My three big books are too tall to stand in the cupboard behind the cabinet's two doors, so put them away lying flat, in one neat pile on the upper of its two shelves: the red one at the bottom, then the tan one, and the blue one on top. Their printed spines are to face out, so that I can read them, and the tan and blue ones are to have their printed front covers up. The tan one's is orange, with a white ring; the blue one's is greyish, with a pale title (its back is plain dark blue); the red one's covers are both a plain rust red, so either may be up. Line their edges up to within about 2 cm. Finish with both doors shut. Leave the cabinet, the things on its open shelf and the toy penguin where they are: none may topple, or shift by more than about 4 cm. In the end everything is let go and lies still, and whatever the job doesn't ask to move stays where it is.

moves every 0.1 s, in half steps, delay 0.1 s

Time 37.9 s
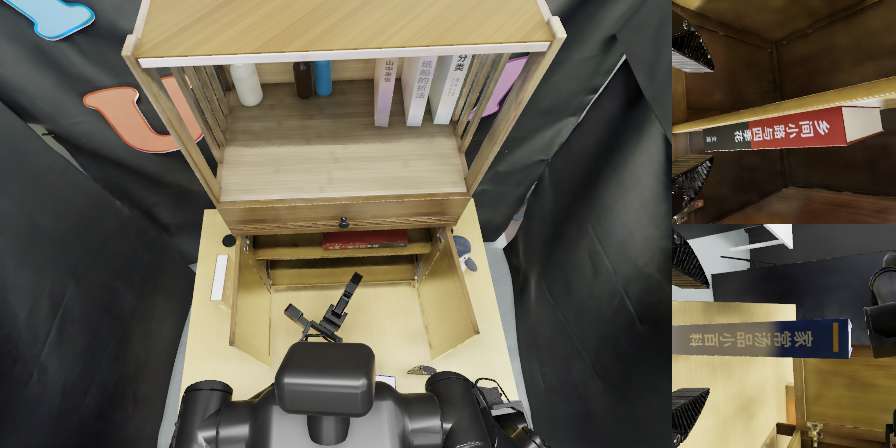C564 R543828267404525510511500599086e591751224 L507772336549509587515401501078e410764230

L471532440497498512500
L471530440497500512500
L471530440497500514500e477476449
L469528440497498514500e481474447
L467530442495498514500
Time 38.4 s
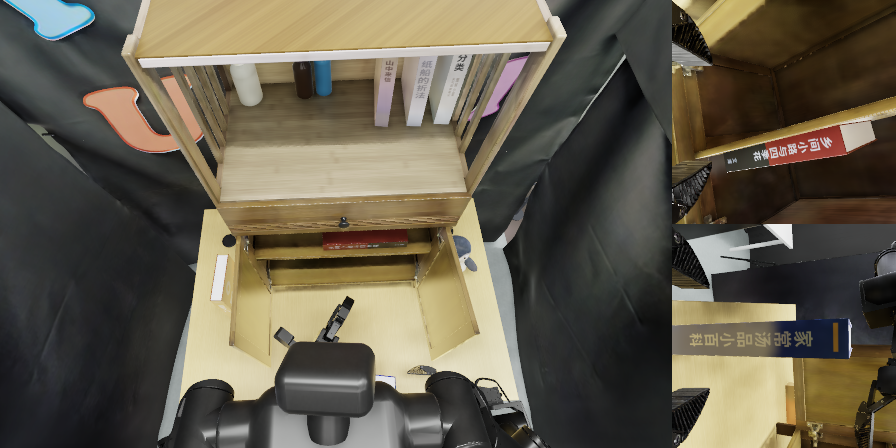C564 R543828267404525510511500599086e591751224 L499779321546515587527404502084e402759220

L465530444495498516500
L465528444497500516500
L463528442497500514500
L461526444497500514500
L463526444497500514500
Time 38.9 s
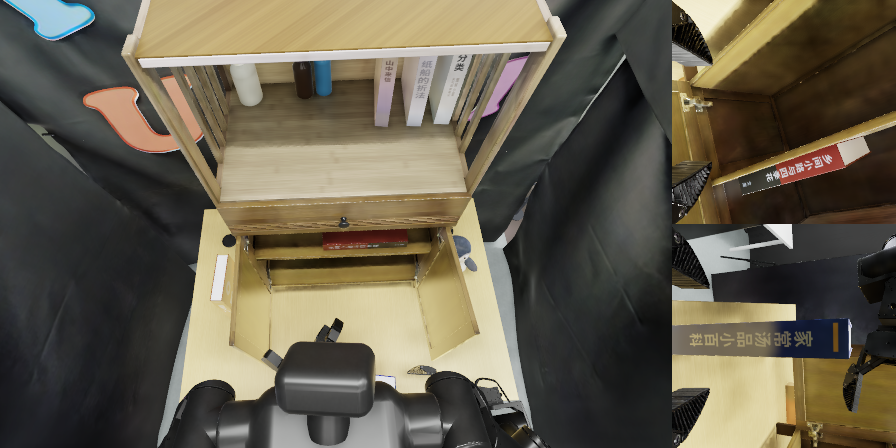C564 R543828267404525510511500599086e591751224 L489785307543523588540408504084e395751211

L459526448497500516500e474462469
L455528448495500516500e473460471
L450526449495500516500
L452524452497502516500
L450524453497502516500
